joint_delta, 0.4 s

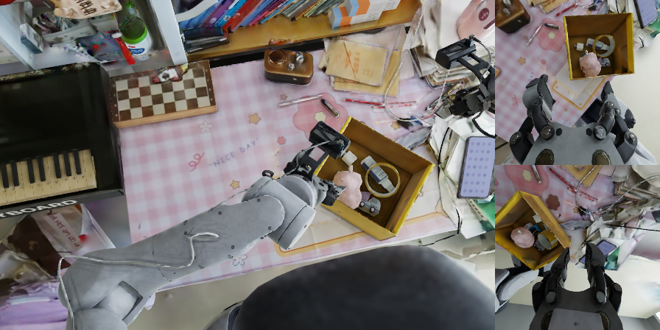R joints 12 -14 -6 -87 -1 -3 72, 459 -461 243, 25 6 -97, 26 -97 1, 29. L joints 30 -79 -20 -105 41 30 -67, 370 -143 231, 36 -52 -77, -76 -64 8, 90. Camera 191 51 1032, 28 -6 -96, -20 -98 0

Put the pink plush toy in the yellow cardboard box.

L505529489479491492498501
